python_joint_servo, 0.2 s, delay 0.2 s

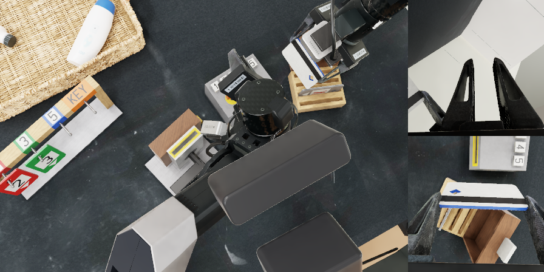R joints 7 94 -111 75 25 -89, 348 -224 175, 5 48 -88, 99 7 10, 86. L joints -68 118 -99 -23 58 -118, 394 -100 211, 89 -22 -41, 46 53 72, 23. Camera 199 76 817, 18 -10 -98, -49 -87 0
right.servo_j([0.118, 1.634, -1.945, 1.313, 0.441, -1.548])
right.gripper.move(0.086)
left.servo_j([-1.188, 2.067, -1.731, -0.403, 1.020, -2.062])
left.gripper.move(0.023)

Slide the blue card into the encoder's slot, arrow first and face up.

right.servo_j([0.124, 1.598, -1.914, 1.255, 0.478, -1.381])
right.gripper.move(0.045)
left.servo_j([-1.304, 2.096, -1.624, -0.579, 1.134, -2.138])
left.gripper.move(0.024)
